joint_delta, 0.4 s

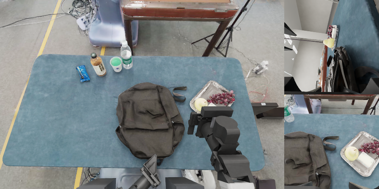R joints 1 71 72 -41 1 0, 340 -250 239, 77 -1 -64, -1 -100 0, 73. L joints -74 102 17 75 -24 76, 204 -67 90, 64 -75 -16, -23 1 -97, 43. Camera 206 -7 878, 38 -1 -92, -2 -100 0

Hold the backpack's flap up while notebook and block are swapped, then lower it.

L521523522508528506499
